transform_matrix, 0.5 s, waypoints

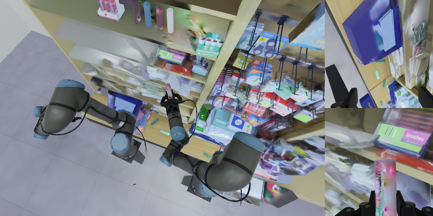R 402 138 900, 83 50 -26, 55 -81 19, 31. L 100 740 586, 48 -42 -77, 81 -12 57, 88. Camera -68 -25 1875, 34 15 -93, 41 -91 0
right matrix: 0.116 0.548 0.828 0.402 0.300 -0.814 0.497 0.138 0.947 0.191 -0.259 0.900; gripper: 0.031
left matrix: 0.333 0.812 0.479 0.100 0.900 -0.122 -0.419 0.740 -0.282 0.571 -0.771 0.586; gripper: 0.088

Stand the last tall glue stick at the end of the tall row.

right matrix: 0.011 0.375 0.927 0.436 0.093 -0.923 0.372 0.147 0.996 0.082 -0.045 1.109; gripper: 0.000
left matrix: 0.334 0.812 0.479 0.100 0.900 -0.123 -0.419 0.740 -0.281 0.571 -0.771 0.586
